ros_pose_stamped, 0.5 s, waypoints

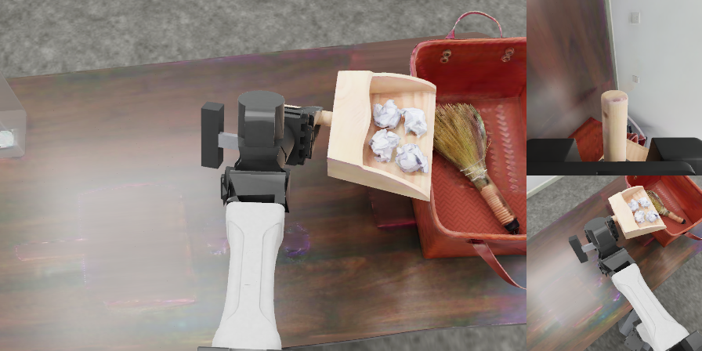R 321 -252 214, 59 -55 -59, 53 -29 80, 19. Camera -55 8 1050, 36 -16 -92, -41 -91 0
pose: {position: {x: 0.3207, y: -0.2519, z: 0.2145}, orientation: {x: 0.789, y: 0.416, z: 0.151, w: 0.427}}
gripper: {position: 0.0195}

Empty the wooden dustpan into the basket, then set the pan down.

pose: {position: {x: 0.3254, y: -0.3423, z: 0.2364}, orientation: {x: 0.796, y: 0.384, z: 0.130, w: 0.450}}
gripper: {position: 0.0000}
